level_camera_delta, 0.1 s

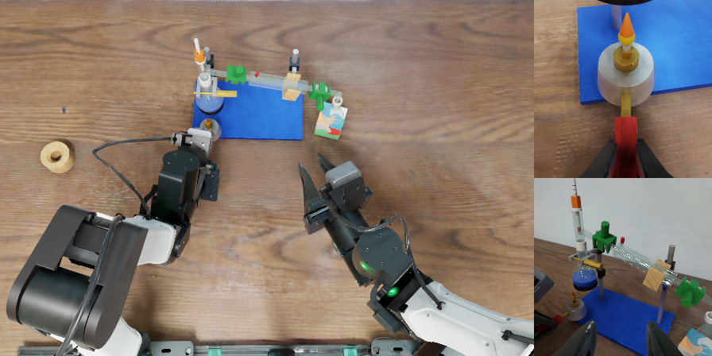R 75 698 260, -45 5 89, 89 0 45, 31. L -117 862 339, 15 59 79, 98 1 -19, 12. Camera 906, 1 95 32, 100 -1 0

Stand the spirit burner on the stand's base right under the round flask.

R500500500500500500499 L500512504496500501488
